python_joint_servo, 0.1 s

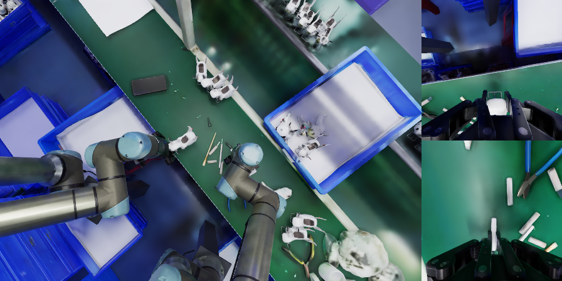R joints 89 -73 119 -139 -86 -60, 508 -158 31, 4 7 -100, -87 50 0, 9. L joints 42 -99 131 -132 -88 -17, 380 96 136, 15 -9 -98, 51 86 0, 36. Camera 376 -88 1014, 13 6 -99, 51 -86 1
right.servo_j([1.558, -1.281, 2.078, -2.422, -1.498, -1.045])
right.gripper.move(0.009)
left.servo_j([0.730, -1.733, 2.281, -2.298, -1.527, -0.299])
left.gripper.move(0.036)

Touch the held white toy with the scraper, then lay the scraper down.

right.servo_j([1.558, -1.263, 2.085, -2.447, -1.497, -1.045])
right.gripper.move(0.000)
left.gripper.move(0.000)
